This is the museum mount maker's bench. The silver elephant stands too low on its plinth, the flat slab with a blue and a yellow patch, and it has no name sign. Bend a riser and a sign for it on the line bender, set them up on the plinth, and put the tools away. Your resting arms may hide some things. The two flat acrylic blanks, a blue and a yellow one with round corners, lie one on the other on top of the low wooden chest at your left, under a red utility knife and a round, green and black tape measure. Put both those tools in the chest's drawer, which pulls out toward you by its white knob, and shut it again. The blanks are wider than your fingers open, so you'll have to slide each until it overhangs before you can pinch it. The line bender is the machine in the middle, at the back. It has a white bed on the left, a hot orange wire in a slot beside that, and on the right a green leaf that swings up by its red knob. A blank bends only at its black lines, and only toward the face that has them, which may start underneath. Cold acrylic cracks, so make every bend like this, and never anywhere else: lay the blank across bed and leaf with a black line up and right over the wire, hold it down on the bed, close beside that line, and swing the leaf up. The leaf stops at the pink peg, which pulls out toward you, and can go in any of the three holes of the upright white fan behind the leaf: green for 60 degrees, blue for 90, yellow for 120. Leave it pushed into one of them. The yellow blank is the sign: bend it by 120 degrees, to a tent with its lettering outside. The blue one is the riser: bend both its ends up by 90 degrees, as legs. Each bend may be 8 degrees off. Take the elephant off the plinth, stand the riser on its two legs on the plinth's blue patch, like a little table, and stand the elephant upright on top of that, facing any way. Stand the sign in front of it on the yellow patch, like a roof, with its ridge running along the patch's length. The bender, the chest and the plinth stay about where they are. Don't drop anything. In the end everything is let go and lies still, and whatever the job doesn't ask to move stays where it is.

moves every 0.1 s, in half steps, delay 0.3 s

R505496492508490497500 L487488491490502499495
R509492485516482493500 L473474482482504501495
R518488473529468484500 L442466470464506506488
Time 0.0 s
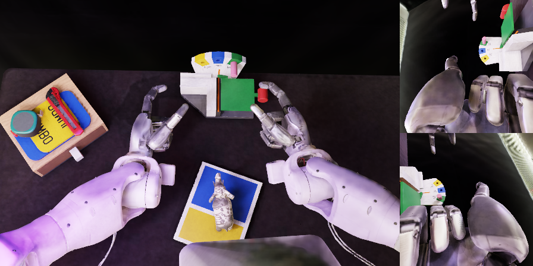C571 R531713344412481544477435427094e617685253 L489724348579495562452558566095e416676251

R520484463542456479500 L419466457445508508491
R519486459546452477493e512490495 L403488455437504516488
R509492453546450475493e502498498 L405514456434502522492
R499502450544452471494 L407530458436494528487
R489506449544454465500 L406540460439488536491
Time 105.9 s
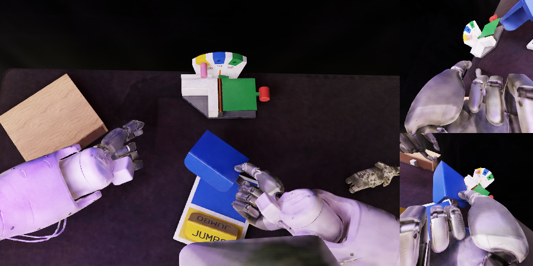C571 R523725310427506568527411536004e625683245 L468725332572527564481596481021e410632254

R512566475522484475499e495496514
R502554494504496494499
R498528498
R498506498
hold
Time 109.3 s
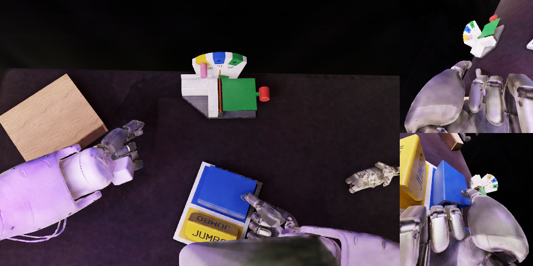C571 R527742298418517554488401511019e626681245 L468725332572527564481596481021e410632254

R545474481524490500505
R547454487548482499505
R545448493558474496508
R542448499565468494507
R544450503565464490509
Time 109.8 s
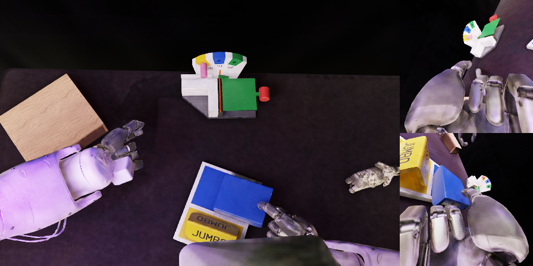C571 R537738292415510551487401497022e634674237 L468725332572527564481596481021e410632254

R546450503563462488506
R554458508559458484509
R559468510555456480507
R565478516552454475509
R567488520550454471507
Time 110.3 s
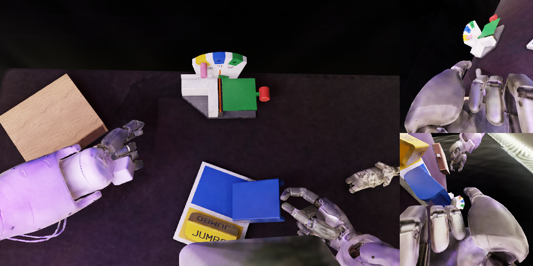C571 R548723290402495520492422438034e640665227 L468725332572527564481596481021e410632254

R569496523548454465509
R567502522545454459507
R567506524537460450509
R566510526532466444507
R564514526528470438509
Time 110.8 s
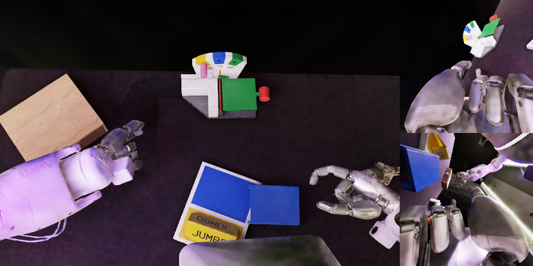C571 R565720293405523478511459409048e641660225 L468725332572527564481596481021e410632254

R562516526528472436507
R562518526526470438507
R562518526526466440505
R562518526522468437500
R564518526520470435500
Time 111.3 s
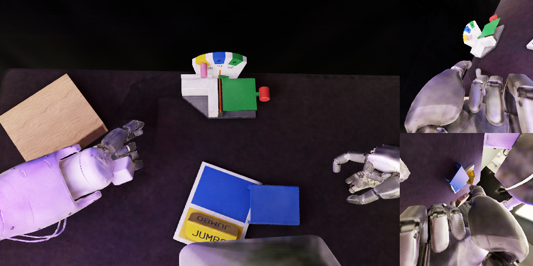C571 R583725299444576467524476406061e641657226 L468725332572527564481596481021e410632254

R562518526518478433500
R559518524518488433500
R543514517513494451500
R527508510508498466500
R514504505505500484500
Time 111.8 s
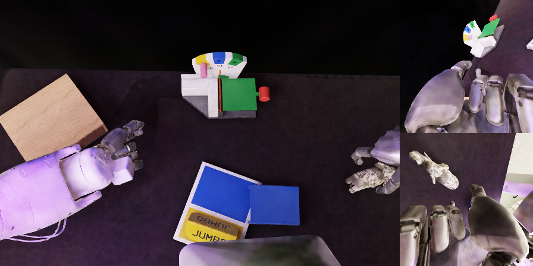C571 R600731305508597478534476409064e640655230 L468725332572527564481596481021e410632254

hold
hold
hold
hold
R492496493495504510500
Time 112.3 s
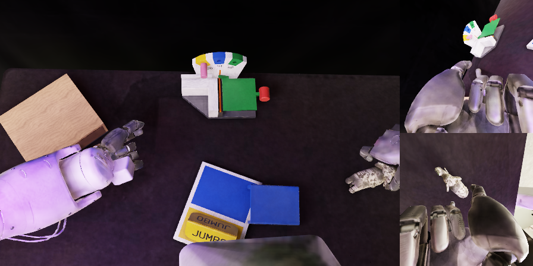C571 R605733307528595484530475408064e640655231 L468725332572527564481596481021e410632254

R485492489493506522500
R475484482487514541494
R466478476482522555494
R464476474478530559491
R462476471476534559494
R462480471476540555493
R460482471473544550495
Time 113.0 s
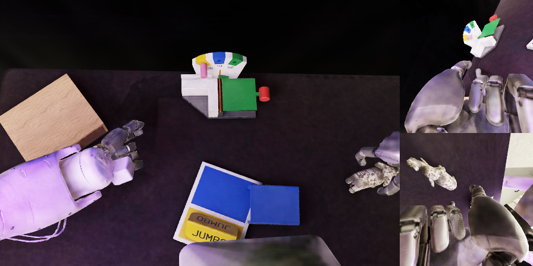C571 R598729303491595471526474407059e641655227 L468725332572527564481596481021e410632254

R460488471469546544493
R458494471467548540495
R458502473465550538493
R460508475464552534495
R461516479460554527493
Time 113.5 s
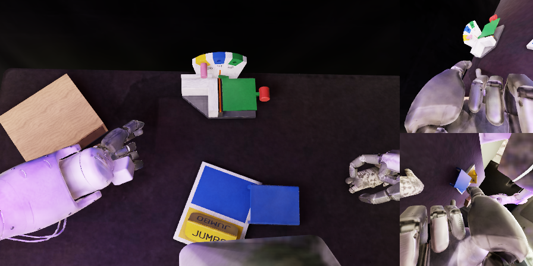C571 R586722296436568466504458409045e642656220 L468725332572527564481596481021e410632254

R463522482458552525500
R467530484456552523494
R469536488453552519500
R474540492451550517494
R478544497451548517500
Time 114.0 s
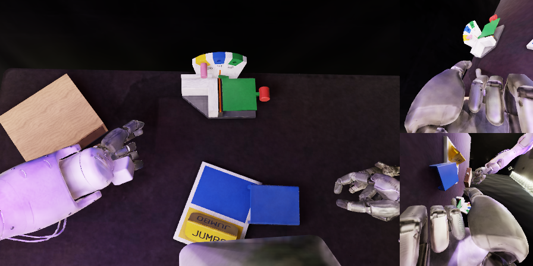C571 R576724292409538484482429432033e643656213 L468725332572527564481596481021e410632254

R478558499451544513500
R476570500451540511500
R480560503472522506500
R486548503494506502500
R492526501
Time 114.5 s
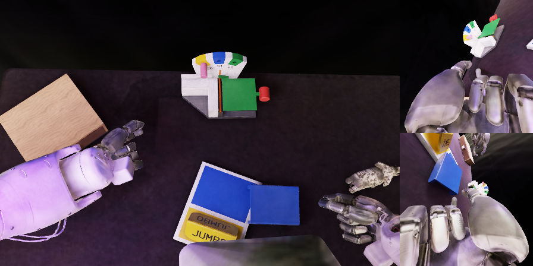C571 R569738293404523519475404488024e642658218 L468725332572527564481596481021e410632254

R496508498
hold
hold
hold
R480504505502500502500
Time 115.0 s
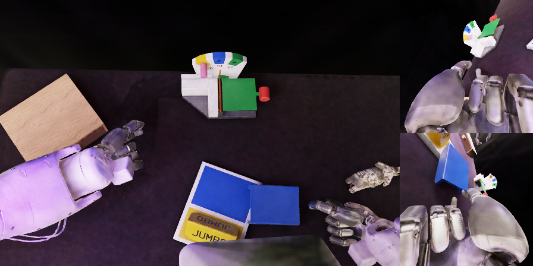C571 R567746293405523523476403496024e641661225 L468725332572527564481596481021e410632254

R459510507502498506500
R457506507
R464498506
R468494506
R468494506
R482496505500500500477
R496498502500500500477
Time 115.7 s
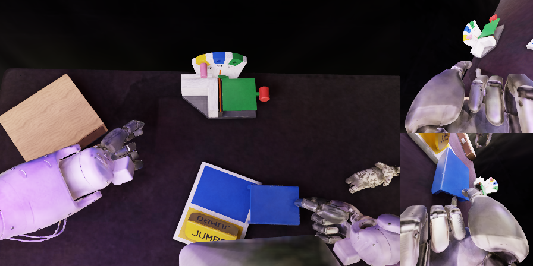C571 R558747295405520523478402496024e639664231 L468725332572527564481596481021e410632254

hold
hold
hold
R502490500
R504478500
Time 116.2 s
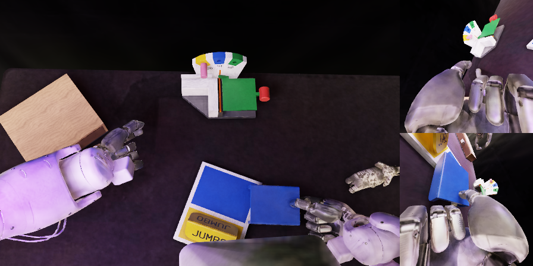C571 R555746295405520523479402496007e638665233 L468725332572527564481596481022e410632254

R502468500494502502496
R500462502488504501496
R500464502488504501497
R498466502490504503497
R498480502494502502497
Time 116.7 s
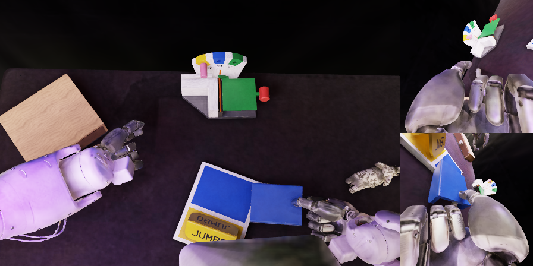C571 R555742295405520523479402498006e639663230 L468725332572527564481596481022e410632254

R500494502
hold
hold
R482496503500506500497
R464494506498510500497
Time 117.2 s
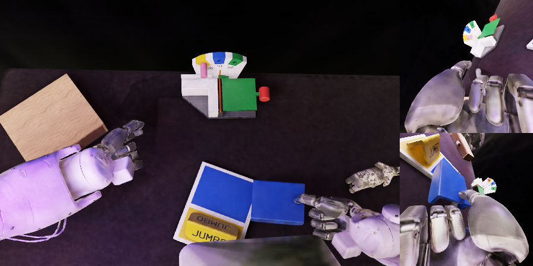C571 R555736296405521524480402506006e640661229 L468725332572527564481596481022e410632254

R431494511496516500497
R407494518494524498497
R397506515494522498497
R397516515494520500497
R421516511496514500497
R446512504498508500497
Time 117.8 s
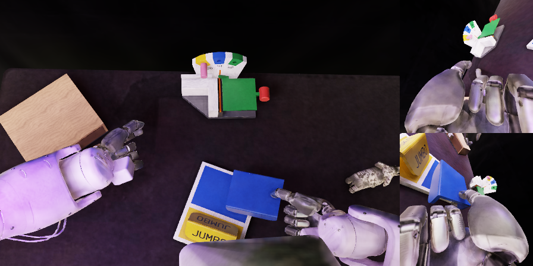C571 R542735299410523536480403512006e636665238 L468725332572527564481596481022e410632254

R476506502
R494502500
R500500502
hold
hold
